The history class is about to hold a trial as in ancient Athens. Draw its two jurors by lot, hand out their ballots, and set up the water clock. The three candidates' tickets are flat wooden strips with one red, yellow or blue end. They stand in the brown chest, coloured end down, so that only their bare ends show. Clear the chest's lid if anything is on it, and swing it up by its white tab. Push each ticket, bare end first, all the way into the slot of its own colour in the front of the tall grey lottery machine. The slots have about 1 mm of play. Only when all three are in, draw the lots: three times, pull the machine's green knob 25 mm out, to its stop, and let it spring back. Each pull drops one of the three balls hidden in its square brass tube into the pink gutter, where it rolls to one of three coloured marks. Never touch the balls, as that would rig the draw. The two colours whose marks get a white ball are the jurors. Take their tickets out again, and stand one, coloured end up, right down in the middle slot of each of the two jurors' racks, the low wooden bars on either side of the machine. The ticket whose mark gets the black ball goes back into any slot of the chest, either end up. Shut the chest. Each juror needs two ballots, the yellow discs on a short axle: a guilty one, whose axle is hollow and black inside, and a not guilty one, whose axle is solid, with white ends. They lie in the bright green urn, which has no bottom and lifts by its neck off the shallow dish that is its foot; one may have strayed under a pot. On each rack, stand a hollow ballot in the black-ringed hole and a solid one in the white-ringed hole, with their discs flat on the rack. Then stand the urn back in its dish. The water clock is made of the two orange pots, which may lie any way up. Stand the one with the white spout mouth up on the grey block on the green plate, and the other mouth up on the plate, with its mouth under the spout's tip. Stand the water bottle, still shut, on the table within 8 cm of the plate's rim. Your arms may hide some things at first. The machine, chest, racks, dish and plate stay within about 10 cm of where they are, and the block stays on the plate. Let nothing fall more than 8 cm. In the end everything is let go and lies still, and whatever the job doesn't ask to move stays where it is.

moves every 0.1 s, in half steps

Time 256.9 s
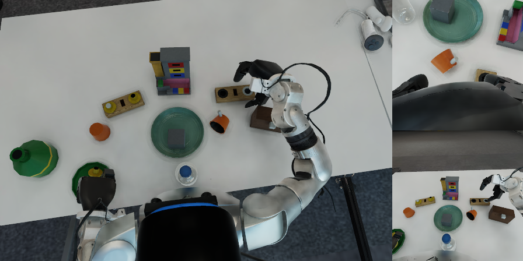C573 R533641324445582482470501595071e569627269 L429668260468594511534500594027e447628191

L501502498500500500505
L502500500500500500505
L500500498500500500505
L500500500500500500505
L500500500500500500505
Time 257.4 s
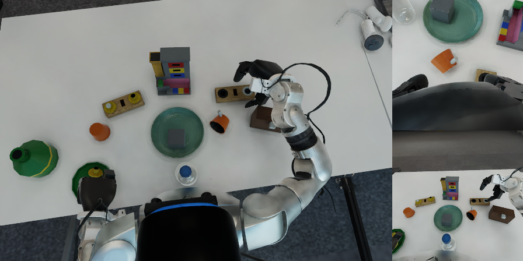C573 R533641324445582482470501595071e569627269 L430669259468594511534501594027e447628191

L500500500500500500505
L500500500500500500505
L496510501500500500505
L492522502500500500505
L488530503500500500505
L488532503500500500505
L494522501500500500505
